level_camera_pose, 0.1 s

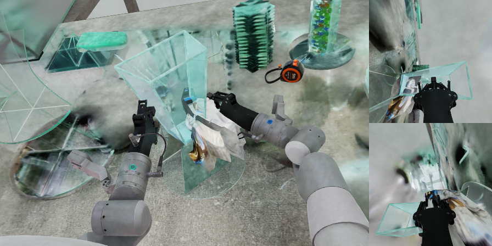R -48 571 614, -76 -5 64, -22 96 -18, 30. L -177 476 514, 12 1 99, -3 -100 1, 0. Camera 704, -15 71 69, 98 20 0
R488643403424495564478596482030 L456619378512501599497400501000

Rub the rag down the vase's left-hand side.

R485646402422496562480596481000
